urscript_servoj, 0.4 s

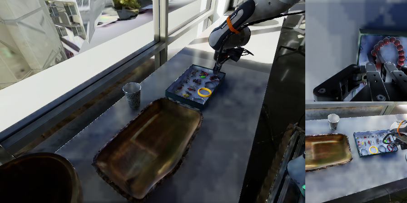R joints -19 28 -11 -112 8 141 -47, 535 -307 16, 0 -1 -100, -20 98 -1, 11. Camera 203 568 574, 54 -53 -66, -72 -69 -4
servoj([-0.3384, 0.4921, -0.1889, -1.9622, 0.1341, 2.4672, -0.8150])
rq_move(224)

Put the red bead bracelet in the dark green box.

servoj([-0.3385, 0.4924, -0.1872, -1.9616, 0.1344, 2.4672, -0.8150])
rq_move(180)
